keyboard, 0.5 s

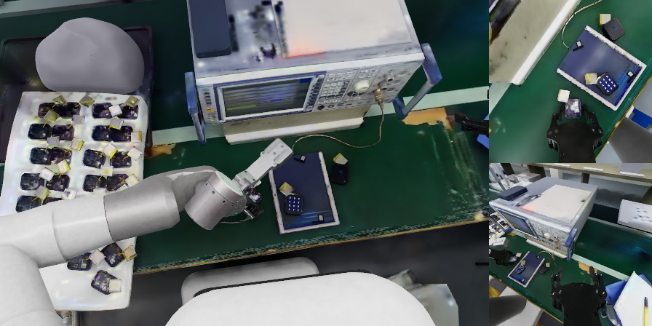R 410 588 311, -43 59 68, 83 -3 55, 70. L 10 846 208, 24 94 24, 71 0 -71, 50. Camera 861, 0 94 33, 100 0 0

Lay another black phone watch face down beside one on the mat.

L> a22 r45 s9 k1 e2
